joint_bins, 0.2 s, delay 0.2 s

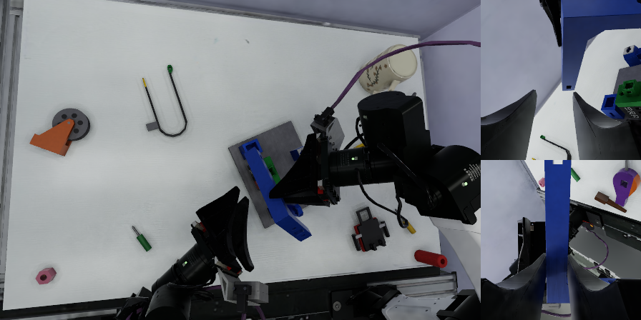R joints 30 112 114 -68 -41 61, 293 23 253, -6 72 -69, -38 -65 -65, 20. L joints -37 65 16 62 9 42, 283 86 229, 67 -71 22, -42 -60 -68, 37. Camera 297 199 700, 12 -23 -97, -2 -97 23

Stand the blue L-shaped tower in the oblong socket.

128 128 129 127 128 127 0 128 128 128 128 128 128 116
